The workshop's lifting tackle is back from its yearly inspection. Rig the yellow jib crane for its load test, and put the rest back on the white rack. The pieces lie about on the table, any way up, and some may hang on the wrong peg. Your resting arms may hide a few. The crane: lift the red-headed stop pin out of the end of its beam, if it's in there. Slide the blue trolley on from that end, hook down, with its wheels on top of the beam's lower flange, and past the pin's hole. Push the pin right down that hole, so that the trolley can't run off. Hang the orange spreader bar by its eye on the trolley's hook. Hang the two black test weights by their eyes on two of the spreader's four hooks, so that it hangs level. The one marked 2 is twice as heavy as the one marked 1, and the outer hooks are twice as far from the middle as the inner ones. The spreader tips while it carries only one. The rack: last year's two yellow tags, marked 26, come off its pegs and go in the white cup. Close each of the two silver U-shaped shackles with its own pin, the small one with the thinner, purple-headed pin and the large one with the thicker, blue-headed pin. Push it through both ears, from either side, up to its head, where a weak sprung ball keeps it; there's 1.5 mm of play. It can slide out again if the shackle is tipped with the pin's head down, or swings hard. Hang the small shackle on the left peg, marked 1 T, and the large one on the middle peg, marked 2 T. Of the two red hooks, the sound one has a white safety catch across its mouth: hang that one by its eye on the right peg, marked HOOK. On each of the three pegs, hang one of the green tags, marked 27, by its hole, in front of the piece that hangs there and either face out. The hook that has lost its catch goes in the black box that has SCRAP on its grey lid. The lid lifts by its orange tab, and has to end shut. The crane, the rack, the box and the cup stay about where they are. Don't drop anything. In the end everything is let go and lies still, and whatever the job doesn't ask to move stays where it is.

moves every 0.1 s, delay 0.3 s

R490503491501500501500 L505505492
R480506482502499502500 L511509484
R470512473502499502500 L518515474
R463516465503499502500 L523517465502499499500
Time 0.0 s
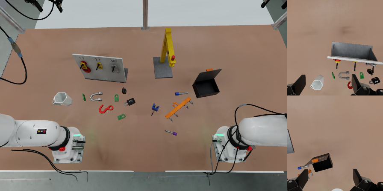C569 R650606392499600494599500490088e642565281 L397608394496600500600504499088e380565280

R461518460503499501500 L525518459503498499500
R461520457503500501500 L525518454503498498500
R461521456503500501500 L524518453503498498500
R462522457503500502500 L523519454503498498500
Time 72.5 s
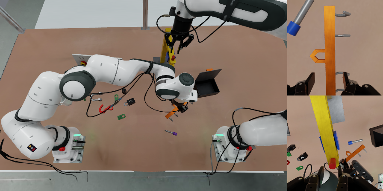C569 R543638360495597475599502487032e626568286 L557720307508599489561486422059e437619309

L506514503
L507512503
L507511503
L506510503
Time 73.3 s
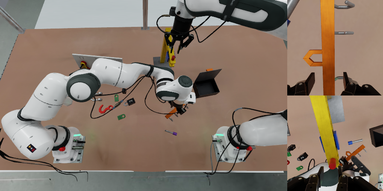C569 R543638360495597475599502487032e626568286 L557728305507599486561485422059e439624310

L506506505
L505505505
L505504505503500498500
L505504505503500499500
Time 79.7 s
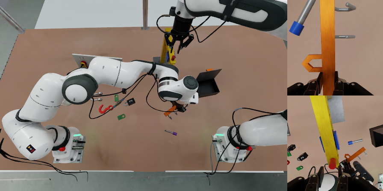C569 R543638360495597475599502487032e626568286 L555718309500600502557502418025e440618305

L499477535529507508490
L498477536529507508490
L497475537529507508490
L497474537529507508490
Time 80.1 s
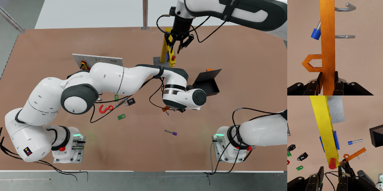C569 R543638360495597475599502487032e626568286 L553713315492596525550526417025e443614297

L497472537529507508490
L497471537529508509490
L496470537529508509490
L495469536529509509490
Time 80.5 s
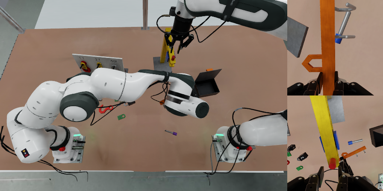C569 R543638360495597475599502487032e626568286 L548706326485584552540553425025e445612291

L494469535529510509490
L493468535529510510490
L492467534529510510490
L493467534529510510490
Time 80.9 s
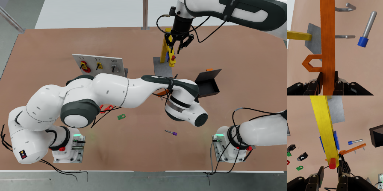C569 R543638360495597475599502487032e626568286 L546700335481569570531572438025e447611287

L494467532529511510490
L495467531529511510490e502493484
L496469527528511509490e502495484
L498471522525510507490
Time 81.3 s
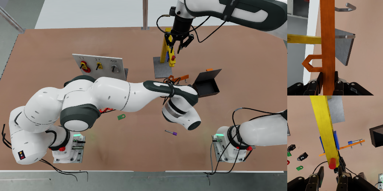C569 R543638360495597475599502487032e626568286 L540693348480544588517590459025e447610284

L501474516522509506490
L506478508516508504490
L508480505514507503490
L510481504513507503490
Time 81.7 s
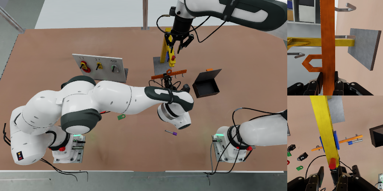C569 R543638360495597475599502487032e626568286 L536687357483522596507598479025e447609283

L510481503513507503490
L511483502512507502490
L511484502512507502490
L511484501512508502490
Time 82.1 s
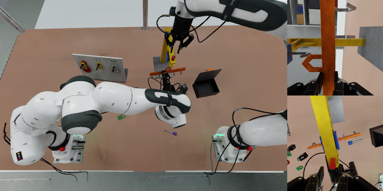C569 R543638360495597475599502487032e626568286 L534685360484513598502599487025e447609282

L512485499511507502490
L513487497509507502490
L514487496508506501490
L515487495507506500490
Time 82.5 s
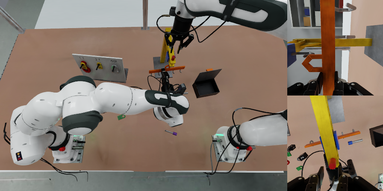C569 R543638360495597475599502487032e626568286 L533683363486506599500600494025e447609282

L515488494506506500490
L516489494506506500490
L516489494506506500490
L516489494506506500490
